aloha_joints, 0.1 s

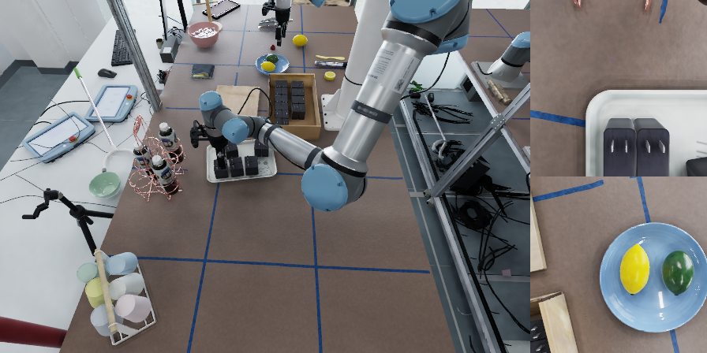R joints 38 -82 132 -102 115 75, 345 -320 202, 1 1 -100, -26 -97 -1, 87. L joints -55 -115 -88 -99 -125 -56, 579 400 91, 0 0 -100, 16 -99 0, 77. Camera 373 1117 1008, 2 -57 -82, -100 -4 0
[-0.958, -2.008, -1.529, -1.733, -2.188, -0.972, 0.88, 0.671, -1.432, 2.301, -1.775, 1.999, 1.301, 0.99]

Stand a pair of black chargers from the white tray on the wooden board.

[-0.932, -2.039, -1.394, -1.853, -2.174, -1.000, 0.89, 0.671, -1.431, 2.301, -1.775, 1.999, 1.302, 1.00]
